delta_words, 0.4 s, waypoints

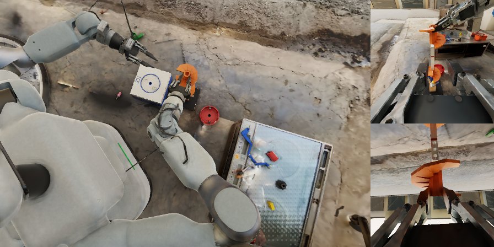R 2 834 292, 27 50 82, -95 -1 32, 26. L -140 853 356, 87 27 -42, -44 -2 -90, 34. Camera 1253, 0 99 11, 100 0 0

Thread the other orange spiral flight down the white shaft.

R left 2 down 6 away 3 tipaway 0 close 26 L right 0 close 1
